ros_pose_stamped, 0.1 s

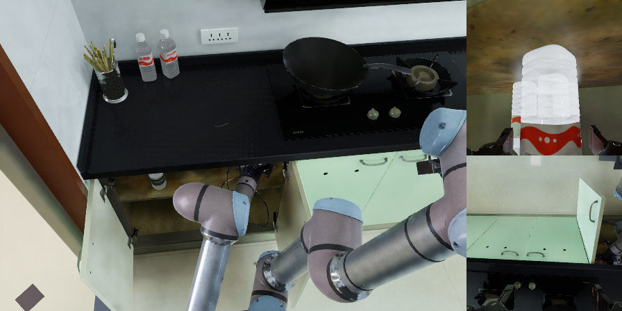R 155 -557 406, 50 -10 -86, 4 100 -9, 88. L 678 -268 -217, 89 -41 -21, 42 91 0, 87. Camera -262 -51 1083, 59 -7 -80, -11 -99 0
right_pose: {position: {x: 0.1545, y: -0.5570, z: 0.4063}, orientation: {x: 0.008, y: 0.964, z: -0.048, w: 0.261}}
right_gripper: {position: 0.0876}
left_pose: {position: {x: 0.6776, y: -0.2684, z: -0.2170}, orientation: {x: 0.168, y: 0.759, z: -0.136, w: 0.614}}
left_gripper: {position: 0.0870}

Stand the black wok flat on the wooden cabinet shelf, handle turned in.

left_pose: {position: {x: 0.6161, y: -0.2394, z: -0.2013}, orientation: {x: 0.168, y: 0.759, z: -0.136, w: 0.615}}
left_gripper: {position: 0.0876}
